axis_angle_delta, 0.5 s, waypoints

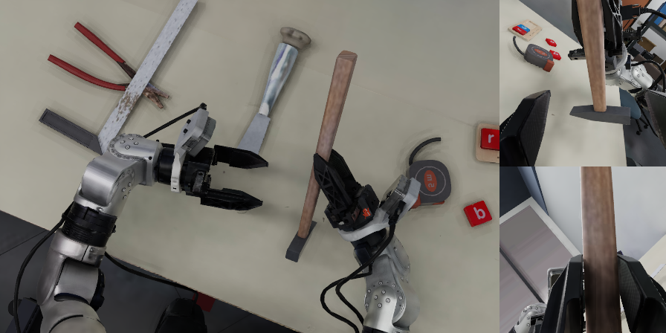R 344 4 179, 50 74 45, 75 -12 -65, 24. L 294 75 135, 19 -98 0, -82 -16 55, 72. Camera 104 12 941, 25 9 -96, 36 -93 0

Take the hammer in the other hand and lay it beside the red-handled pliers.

right position: -0.1 -0.1 2.2; rotation: 0.86 -0.44 0.26 10.6; gripper: 0.0
left position: 0.2 -1.6 1.0; rotation: -0.65 0.21 -0.73 6.8; gripper: 7.2
